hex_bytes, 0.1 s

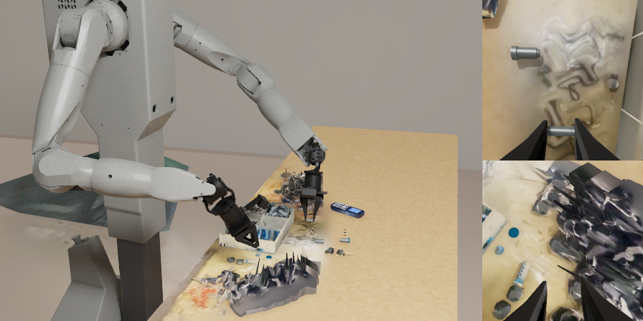R 35 765 1419, 55 82 15, 26 0 -96, 29. L 229 818 1685, -8 94 -33, -97 0 23, 23. Base. Camera 874, 0 34 94, 100 0 0

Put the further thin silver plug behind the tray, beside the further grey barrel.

800800800800800800AD28987C683A8057FB7F4D01800800800
